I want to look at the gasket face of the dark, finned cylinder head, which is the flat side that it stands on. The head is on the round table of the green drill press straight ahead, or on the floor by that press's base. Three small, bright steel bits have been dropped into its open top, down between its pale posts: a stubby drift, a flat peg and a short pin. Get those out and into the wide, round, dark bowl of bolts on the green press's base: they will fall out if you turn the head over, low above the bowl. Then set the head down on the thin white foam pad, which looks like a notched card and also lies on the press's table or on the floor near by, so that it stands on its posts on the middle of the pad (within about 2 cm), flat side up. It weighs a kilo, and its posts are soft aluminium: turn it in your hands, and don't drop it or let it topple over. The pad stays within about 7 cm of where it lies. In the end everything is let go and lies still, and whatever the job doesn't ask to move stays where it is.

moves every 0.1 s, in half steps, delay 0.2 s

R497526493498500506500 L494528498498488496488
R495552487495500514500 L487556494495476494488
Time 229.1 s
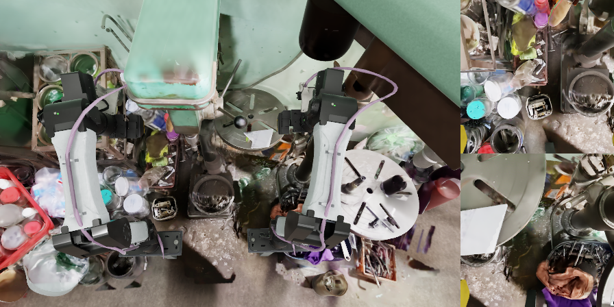C563 R562658354500589545600500501094 L431656353501588548600499500094

R489588478493500524500 L484602489489458488493
R483600476498498530500 L481622489490442486500
R474604477502496536500 L483634493493432485500
R471604482505494535500 L483634500496426488500
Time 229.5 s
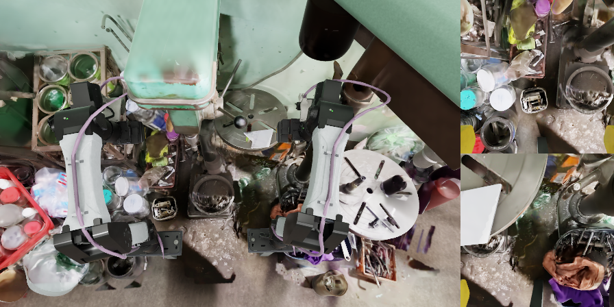C563 R563670350494593537600507499094 L430668351500591542599495510083

R469600488508494537500 L489632505498424489500
R468602490509494536500 L494634508499424492500
R466602489509494536500 L498636506500422493500
R466602489509494536500 L500642503497420493500
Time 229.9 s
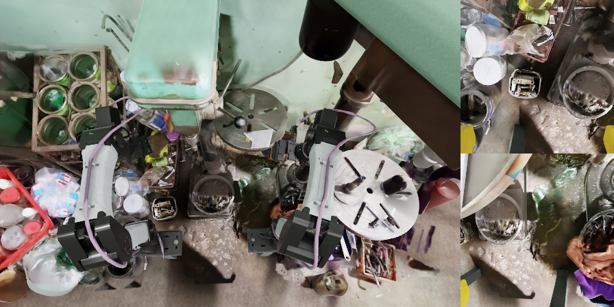C563 R560692343478593530597524495094 L429693347495595531590491543083

R462600491511494537500 L501646498497418493500
R459602493511494537500 L503646495499418494500
R448604498509494536500 L506646492501418496500
R442602503509494536500 L506644487501418496500
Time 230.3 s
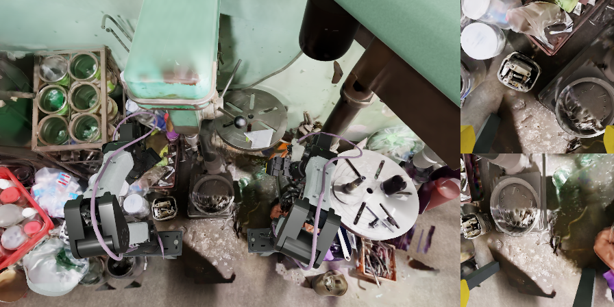C563 R555712337462588527591541493094 L431717345490597521569492572083

R433598512509492536500 L509644484502418497500
R429594518508492537500 L509644480502418497500
R417590528508492537500 L510644475502418497500
R413584534508494537500 L511646474504418498500
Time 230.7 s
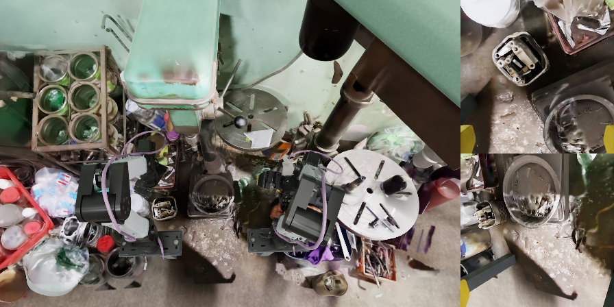C563 R546732332446582521582556492094 L434743340487599510539495592083

R398558551510494531500 L510648472506420499500
R387532567510496527500 L510652472506422499500
R390506574512500521500 L501636484508434499500
R400496569511506520500 L495618497510448500500
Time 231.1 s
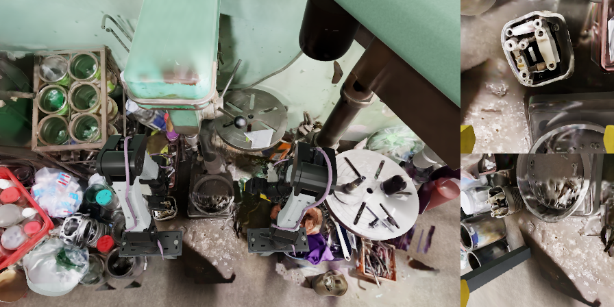C563 R532748333434574513574567494094 L437768333487599500503500600083

R425496558507510515500 L491584516513466499500
R443500546505510513500 L491564516510478500500
R465498532503510510500 L491534506504486498500
R481496523501506508500 L494518484497492498500
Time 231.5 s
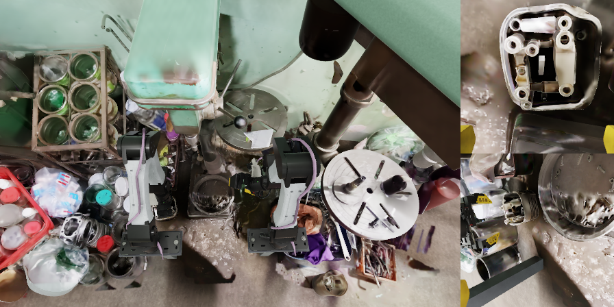C563 R518750339430570514571571498094 L436787333487599501480496598083

R490494518503504507500 L498508472491494499500
R493496510 L499506467488496499500
R492498504 L499506463488496499500
R493498503 L499506463487496498500
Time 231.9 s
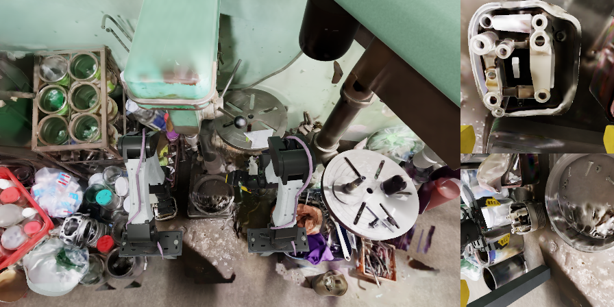C563 R515750342429568518569572497094 L435790337487599506477491597083

R494498501 L499506463488496499500
R493496500 L500504468488496499500
R494496501 L500502476491498499500
R496498499 L500500486
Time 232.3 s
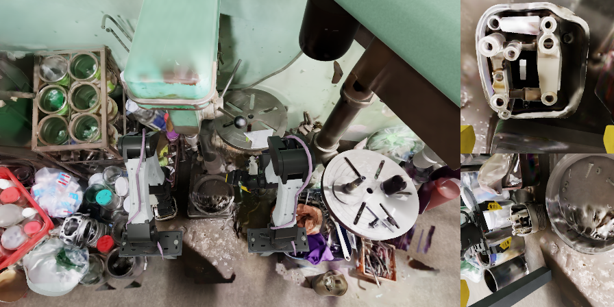C563 R515750343429568518568573496094 L435790335488599504476493597083

L500500493
hold
hold
hold
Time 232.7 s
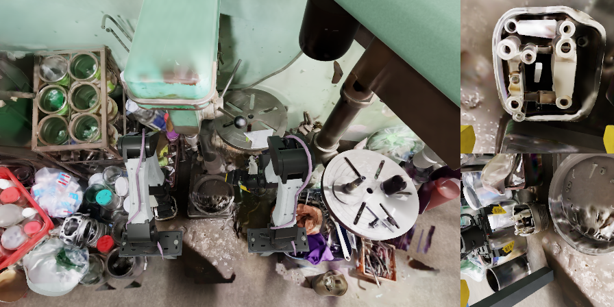C563 R515750343428567518567574497094 L435790332488599501475496597083

hold
L502514501498500510500
L502528501495500518500
L500538503493500524500
L495538507494500525500
L490532508498498523500
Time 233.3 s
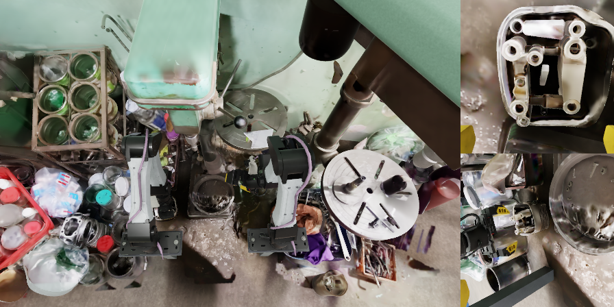C563 R514750343428567518567574497094 L436794331486599498475498597083

L487528505498496520500
L485524504500498514500
L487524508501500513500
L489524509503500510500
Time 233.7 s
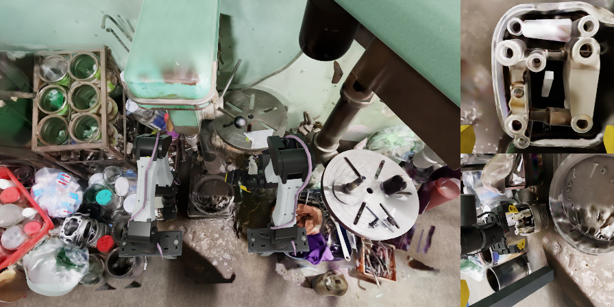C563 R514750343428567518567574497094 L436800331478597495475499597083

L491528513504502508500
L490524515504502508500
L488522514505502506500
L491512513505502506500
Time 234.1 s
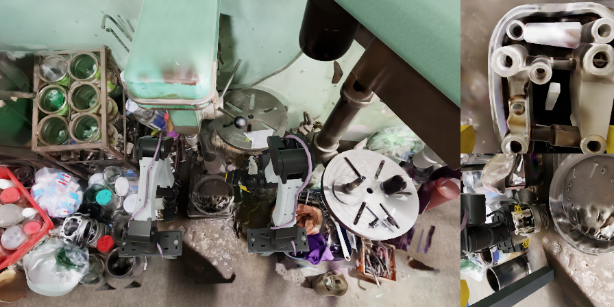C563 R514750343428567518567574497094 L436804331477597494474500597083

L491506513505502506500
L491500513503502507500
L491500513503502507500
L491500513503502507500
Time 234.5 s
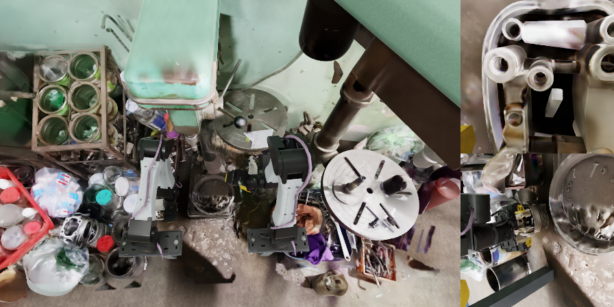C563 R514750343428567518567574497094 L436806331476597494474499597083

L490500510503502507500
L493500507
L495500504
L498500503
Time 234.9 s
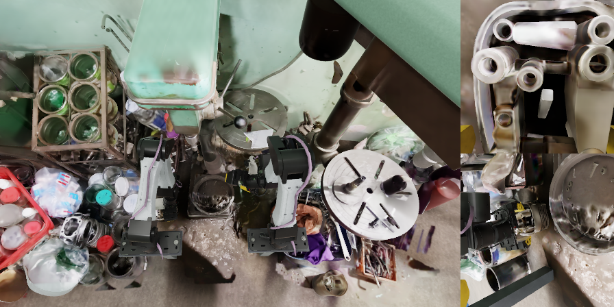C563 R514750343428567518567574497094 L435806332475597495474498597083

hold
hold
L502500501500502500460
L502500501501502498460
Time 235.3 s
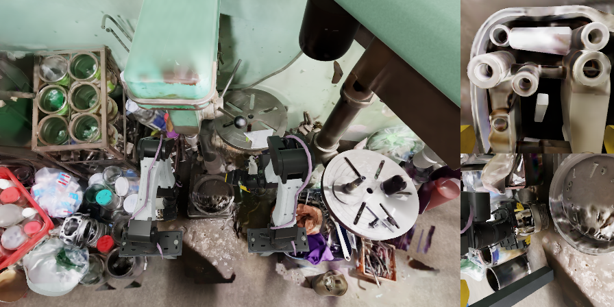C563 R514750343428567518567574497094 L434806332473596496474497597083

L503500500500500500460
L501500498498500499460
L501500498498500499460
hold
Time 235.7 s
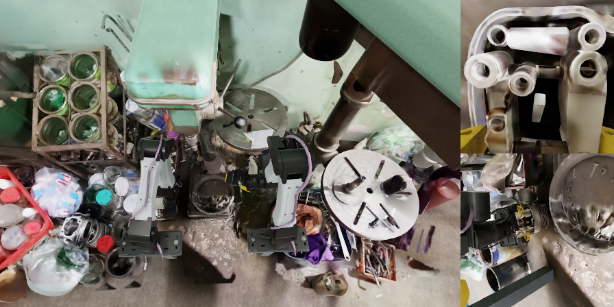C563 R514750343428567518567574497094 L434806332473596496475497597064

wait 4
L496494499500502503490
L490490500500502507490
L486472502500502510490
L483454503501504513490
L493432503503512510490
L504410505507520505490
L514408515514530500490
L521420529522540493490
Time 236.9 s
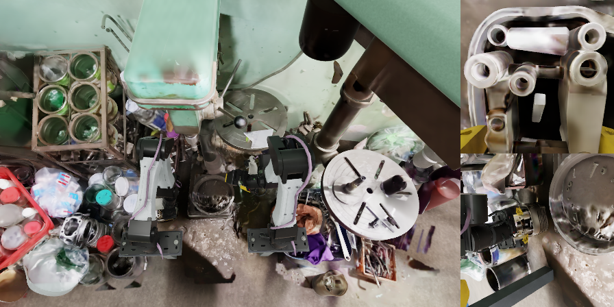C563 R514750343428567518567574497094 L435803330474596495477499597064

L519434543527546490490
L514438549528550488490
L508438555531552490490
L504436561534552490490
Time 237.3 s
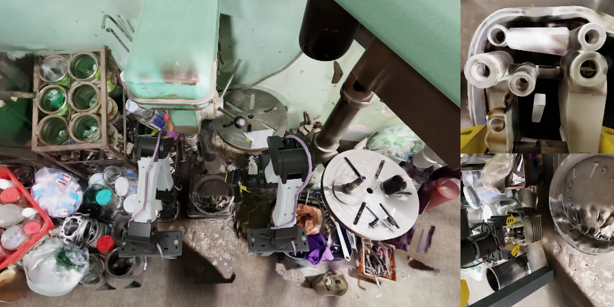C563 R514750343428567518567574497094 L439794327481598501495498600064

L501438564539552490490
L503438568540554491490
L516438572543556491490
L525436576544558489490
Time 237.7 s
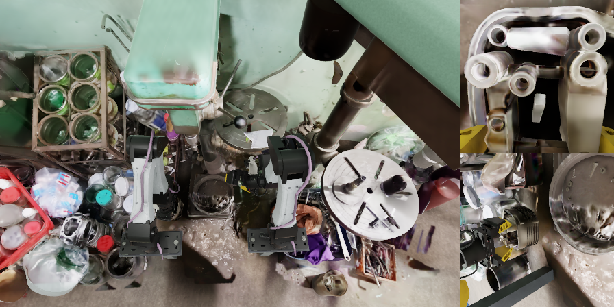C563 R514750343428567518567574497094 L440788327491599509519493598064

L535436583547558489490
L541434587550558488490
L548434592554556489490
L555432592555556487490
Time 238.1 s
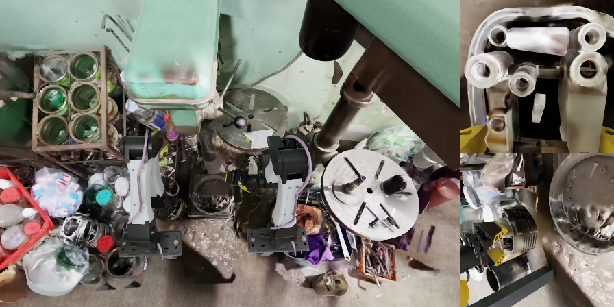C563 R514750343428567518567574497094 L443783327501599515543486589064

L565430592558556484490
L576426594560558481490
L585424598560558476490
L593422601563556473490
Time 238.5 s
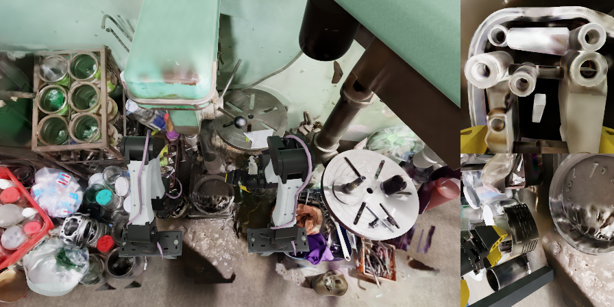C563 R514750343428567518567574497094 L449779328510597521563477574064

L599420603566556465490
L606418603568554459490
L611416600568554452490
L618416597567554447490
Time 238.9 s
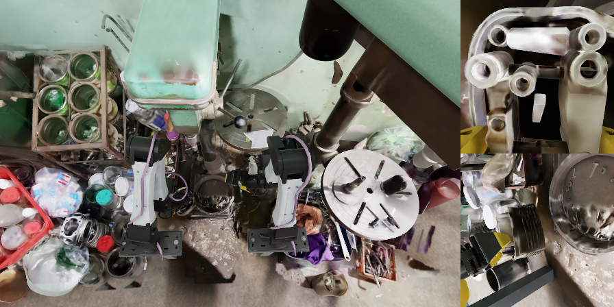C563 R514750343428567518567574497094 L458776329523594525577467555064

L621420592564554440490
L623422586561556433490
L621420582560556428490
L621416578561556423490
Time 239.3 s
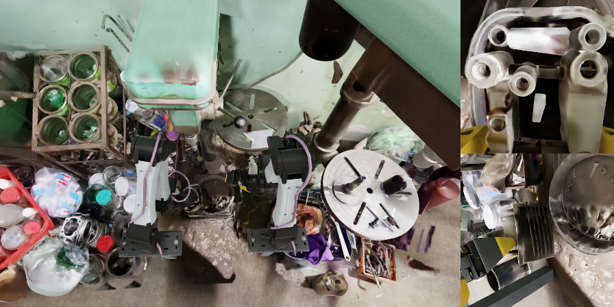C563 R514750343428567518567574497094 L467775332541587527580452536064

L620414572562556419490
L618412565561556416490
L608408558559554419490
L598404552558552421490
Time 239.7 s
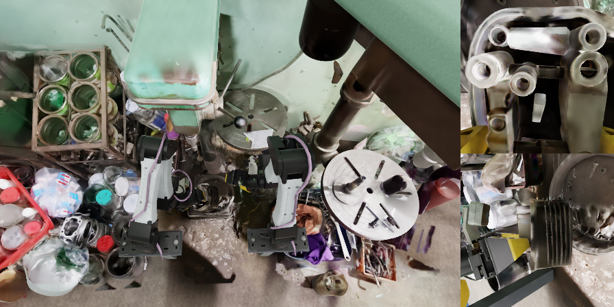C563 R514750343428567518567574497094 L477778334561576523573435521064

L582396547555544431490
L569392544552536439490
L558390539549532447490
L556392539548530448490
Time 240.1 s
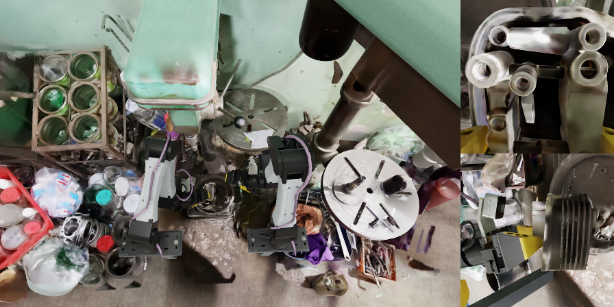C563 R514750343428567518567574497094 L483780336573565519565425512064

L554394538547528450490
L553394539547528450490
L551396538546526452490
L549402534544526455490
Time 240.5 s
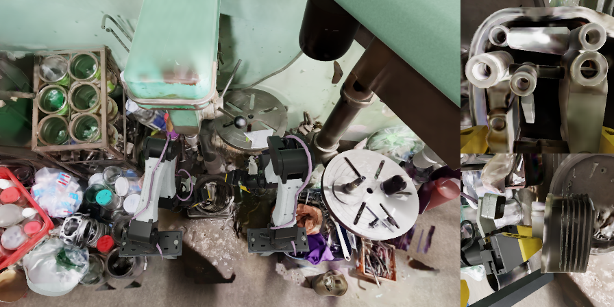C563 R514750343428567518567574497094 L484779337575563519563423509064

L544408531539524459490
L540416526535522464490
L536426522530520467490
L529438515525518471490
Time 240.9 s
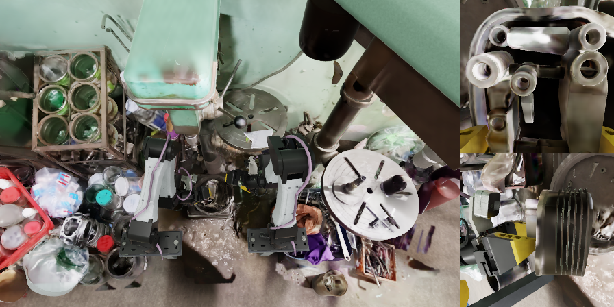C563 R514750343428567518567574497094 L486775339580557520558418502064

L524452507520514475490
L519464504515512481490
L516472501512510486490
L511482498507508490490
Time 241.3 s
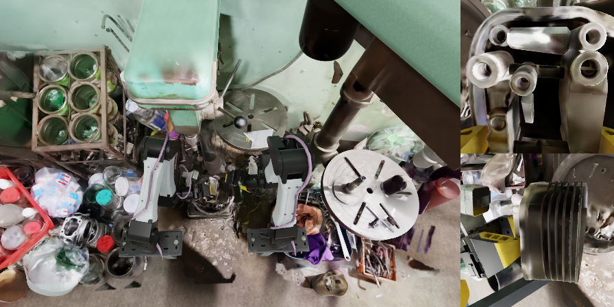C563 R514750343428567518567574497094 L488770341585548521551414492064

L508488499505504493490
L507492497502504494490
L505496496
L503498495
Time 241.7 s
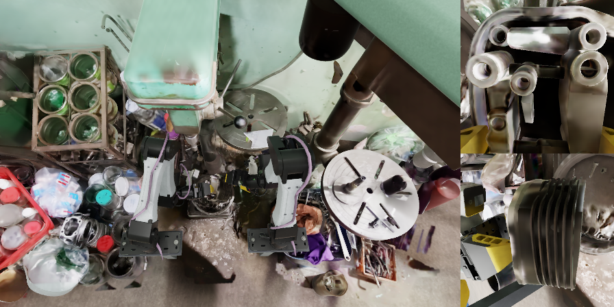C563 R514750343428567518567574497094 L490767342587544521547413488064

L502500494
L502502494
L502502494
L501502496
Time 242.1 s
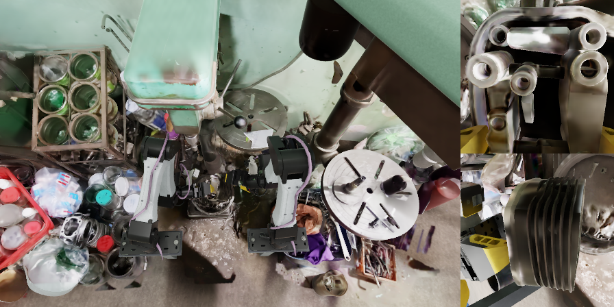C563 R514750343428567518567574497094 L490767342588543521546412486064

L501502496
L502502494
L500502493
L500502493
L500502493
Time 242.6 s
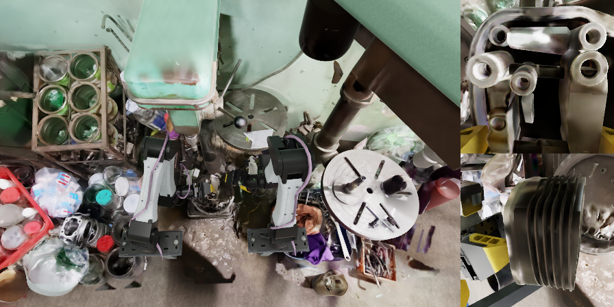C563 R514750343428567518567574497094 L490767342588543521546412486064

R482512512504502501500 L500502493
R464524524510504502500 L500502493
R453536526509504501500 L502500494
R454534531509506501500 L502500494
R460524540509508501500 L502500494
R461520546510508502500 L501500496
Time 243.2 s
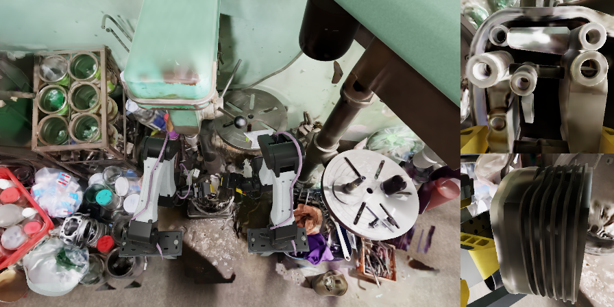C563 R509756341428568515568573497094 L490767342588543520546412487064

R464516541509508504500 L502498497
R467518533508506503500 L501496498
R474514526506506502500 L503496500
R480508525506504502500 L503496500
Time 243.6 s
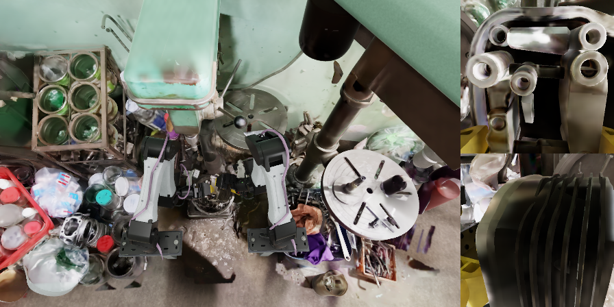C563 R503761343428568515568573498094 L490767342588543520546412488064

R488502524506506502500 L503496500
R492498521505506503500 L501496498
R496496519503504502500 L501496498
R496496517 L501496498
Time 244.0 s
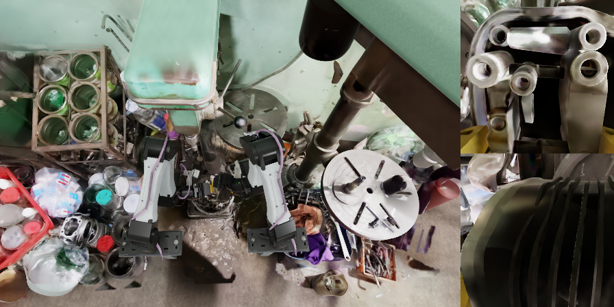C563 R501764344428567516568573498094 L490767342588543520546412488064

R496494517 L502496497
R498496513 L502496497
R498496510 L501496498
R499496509 L501496498
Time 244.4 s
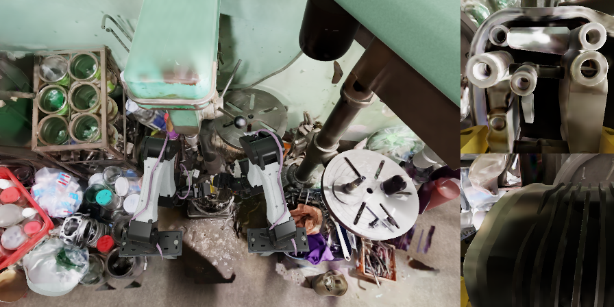C563 R500764345428567517568573498094 L490767342588543520546412488064

R500498507 L502496497
R501498506 L502496497
R499498504 L501496498
L502496497
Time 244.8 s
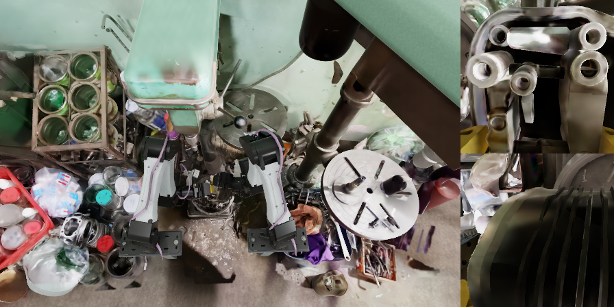C563 R500763346428567517568574498094 L490767342588543520546412488064

L502496497
R500498503503500500460 L501496498
R500498503503500500460 L501496498
R502498501502500501460 L501496498
R498496499502500501460 L502498497
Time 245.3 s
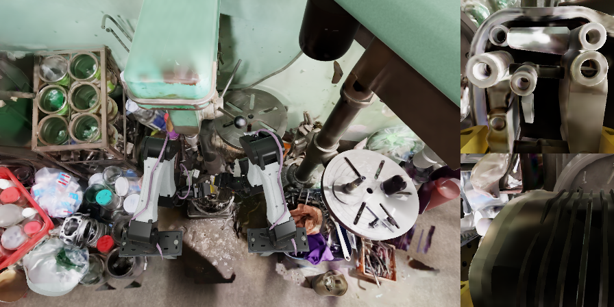C563 R500764346428567518568573498070 L490767342588543520546412488064

R497496500502500501460 L502498497
R498496499502500501460 L502498497
L502498497
L502498497
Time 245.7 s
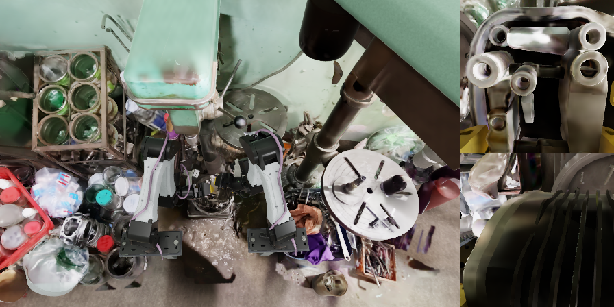C563 R500764346428567518568573498065 L490767342588543520546412487064

L502498497
L502498497
L502498497
L502498497
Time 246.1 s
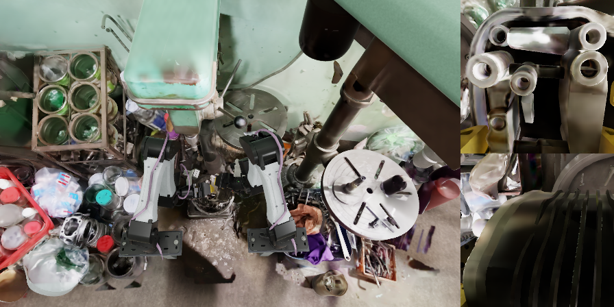C563 R500764346428567519568573498065 L490767342588543520546412487064

hold
R485478511508494510490 L491522491489494509490
R471456524515490520490 L480544483479488519490
R464440531522488528490 L471562475472484527519
R454422538529484532490 L461580468463478535519
R464426538530484531490 L450574463463480535517
R474432538531484529490 L436574462461478539500
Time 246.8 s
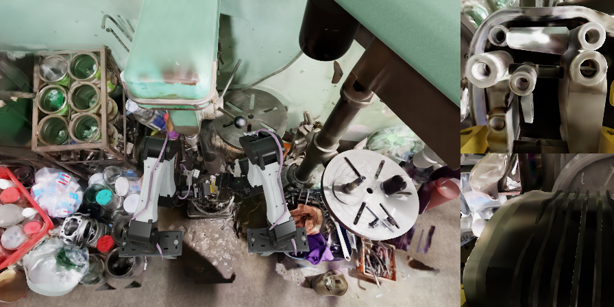C563 R500764346428567519568573498065 L490767342589542520545412486073

R476430534538482522490 L419560465459478537500
R475428529547480513490 L408548475459476535500
R467426530558476504490 L396538498455466529500
R458422539569474495490 L394538509447458524500
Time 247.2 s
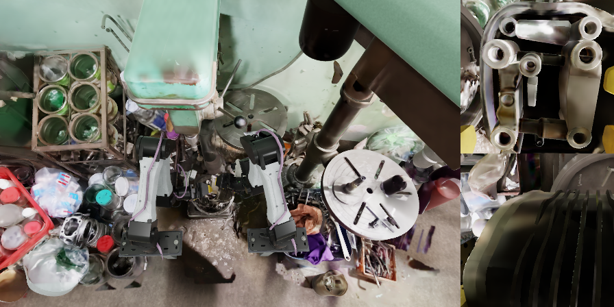C563 R502764345429568519570572500065 L484764342588542522545411490082

R447428558579470492490 L389536512439454518500
R444434573583470490490 L391534516435452513500
R446448587581470489490 L392530515433452509500
R450456597581472486490 L397532511429454507500
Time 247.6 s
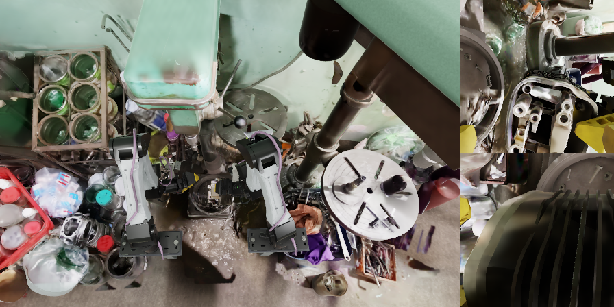C563 R502765342437575521578561516065 L471758352585540535542409500082

R448460603577472483490 L414540501428458506500
R448464603574470481490 L429546490429464504500
R449464594569470478490 L460560467432474506500
R452466586566470473490 L478568455437480510500
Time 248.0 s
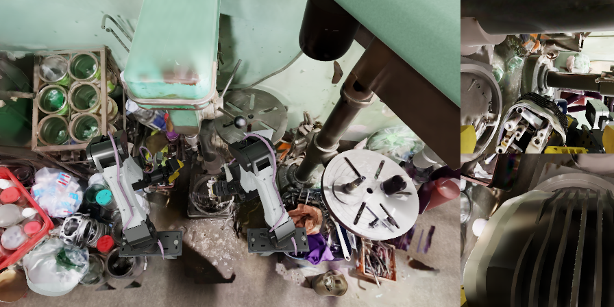C563 R500767347446579530582542538065 L456751363580537547536408512082

R455466578559472468490 L487570452442484513500
R455466578556472466490 L488570455445486515500
R456464577552474463490 L487568456448486515500
R456460577551474462490 L487568456448488515500
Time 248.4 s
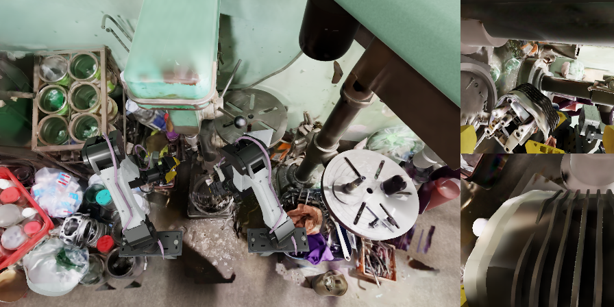C563 R498769350457583536581517556065 L454751363580537548532407519082

R457458575548476460490 L484568460451488517500
R456456574546476459490 L484566464455488519500
R458456571544478455490 L483560469462490520500
R463454570543480452490 L483554471466490518500
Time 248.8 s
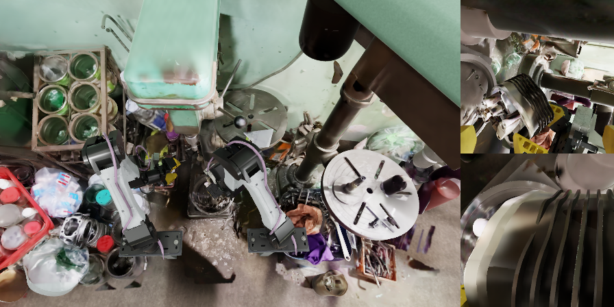C563 R496772351472589537572494569065 L454752362580540546531408526082

R469456566543482449490 L486546475471492517500
R476460562543484445490 L489540480476494513500
R483462556546484442490 L493532483482496512500
R490464552547486440490 L495524487487496508500
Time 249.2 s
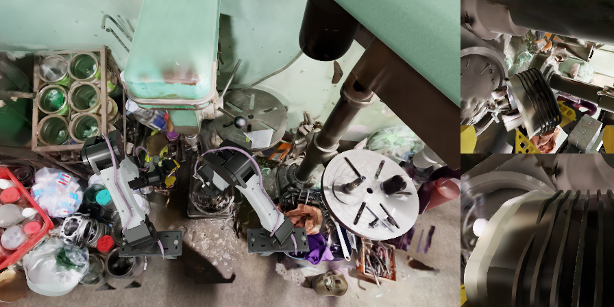C563 R492772352487591540556473578065 L453756360577547544533412535082

R497462549552488439490 L497516490493498507500
R500456549560490439490 L499510494
R502448550571492447490 L501504496
R500440552581494454490 L502500497
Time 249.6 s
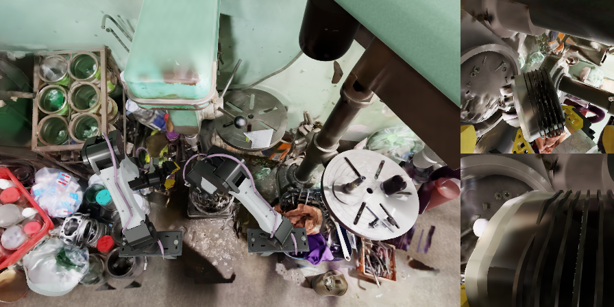C563 R490774351502588547537455582065 L452759358574553542537416540082

R502432553591500468490 L504498498
R501426554599506481490
R505420552601514495490
R507414549600520504490
